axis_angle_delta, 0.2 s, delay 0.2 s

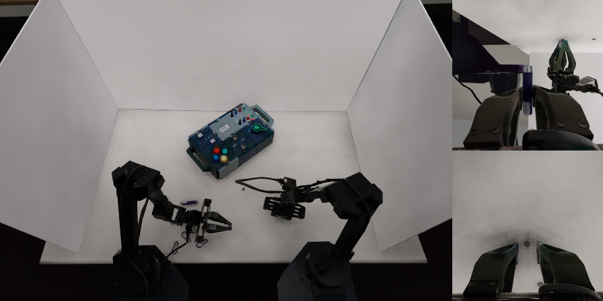R 206 -186 18, 3 12 -99, 27 95 12, 21. L 145 12 107, -17 -95 -26, 98 -17 -1, 12. Camera -127 5 1078, 51 0 -86, -3 -100 -2

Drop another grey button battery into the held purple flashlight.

right position: 0.0 0.0 -0.4; rotation: 0.38 0.51 -0.77 0.1
left position: 0.0 0.0 0.0; gripper: 0.0
